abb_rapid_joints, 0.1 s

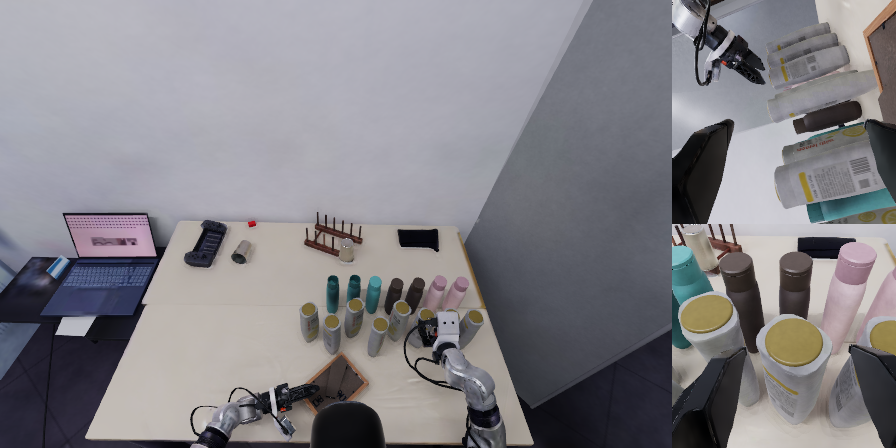R joints -32 -55 -20 -21 90 68 -38, 356 -250 202, 91 1 -42, 2 -100 0, 60. L joints -11 68 -20 -10 71 -42 41, 218 74 124, 25 -97 -2, 31 10 -94, 75. Camera -43 44 1009, 69 -4 -72, -4 -100 2
T_ROB_R: MoveAbsJ [-32.2,-55.0,-19.5,-21.3,90.0,68.3,-38.2], vmax, fine, tool0;
T_ROB_R: g_MoveTo 59.9;
T_ROB_L: MoveAbsJ [-10.8,68.2,-19.9,-9.6,70.8,-42.3,40.9], vmax, fine, tool0;
T_ROB_L: g_MoveTo 75.4;

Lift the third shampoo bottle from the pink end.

T_ROB_R: MoveAbsJ [-33.6,-54.6,-17.6,-19.6,89.9,68.5,-38.2], vmax, fine, tool0;
T_ROB_R: g_MoveTo 61.0;
T_ROB_L: g_MoveTo 76.2;
